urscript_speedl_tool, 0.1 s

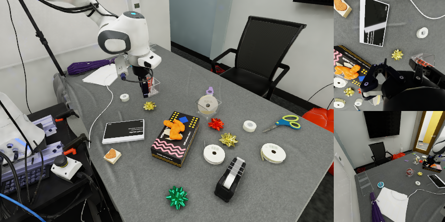R -137 472 654, -5 100 7, -26 -8 96, 80. Camera 611, -4 68 73, 100 5 0

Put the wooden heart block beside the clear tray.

speedl(in_tool([0.073, -0.107, -0.006, 0.03, -0.03, 0.36]), a=5)
rq_move(21)
